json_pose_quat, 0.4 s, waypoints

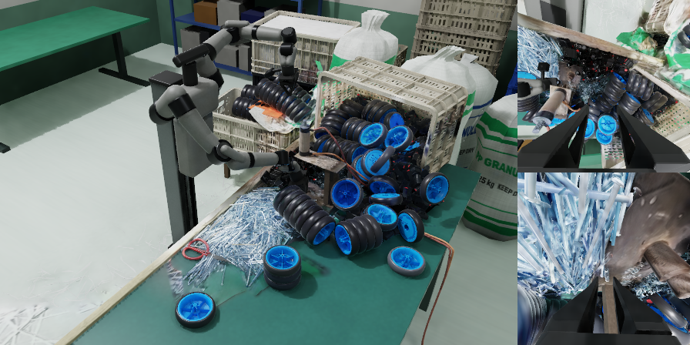R 437 191 55, 34 20 -92, -25 96 12, 23. L 232 392 424, 9 16 -98, -26 96 14, 44. Camera 1174 -1282 1287, -46 69 -56, 83 56 0
{"right": {"position": [0.437, 0.191, 0.055], "rotation": [0.185, -0.113, 0.973, 0.081], "gripper": 0.023}, "left": {"position": [0.232, 0.392, 0.424], "rotation": [0.055, -0.125, 0.988, 0.076], "gripper": 0.044}}

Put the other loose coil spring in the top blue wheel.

{"right": {"position": [0.465, 0.204, 0.037], "rotation": [0.173, -0.108, 0.975, 0.083], "gripper": 0.024}}
